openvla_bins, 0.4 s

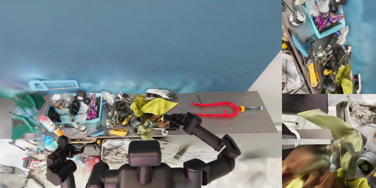R 200 269 1322, -48 47 74, 5 -82 56, 11. L -410 316 1116, 33 -27 90, 92 31 -24, 107. Camera 1482, -3 -57 -82

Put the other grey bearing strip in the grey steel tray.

86 144 122 128 128 128 0 128 128 128 128 128 128 255
